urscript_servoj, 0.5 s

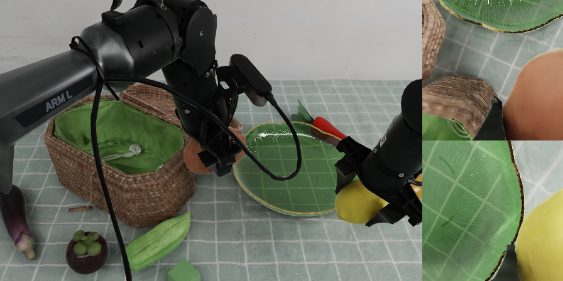R joints 12 99 -67 1 51 71, 349 -211 95, 18 6 -98, -83 -53 -19, 59. L joints -34 118 -112 -2 72 32, 392 12 163, 20 -19 -96, -91 -39 -11, 65. Camera 13 23 526, 74 -1 -67, -1 -100 1
servoj([0.2140, 1.7292, -1.1730, 0.0254, 0.8936, 1.2381]) # right
rq_move(104) # right
servoj([-0.5877, 2.0640, -1.9591, -0.0285, 1.2522, 0.5611]) # left
rq_move(89) # left

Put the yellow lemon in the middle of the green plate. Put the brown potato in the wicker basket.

servoj([0.2227, 1.8790, -1.4318, 0.0529, 1.0069, 1.1273]) # right
rq_move(133) # right
servoj([-0.4060, 2.0181, -1.9902, -0.0839, 1.2821, 0.4812]) # left
rq_move(129) # left
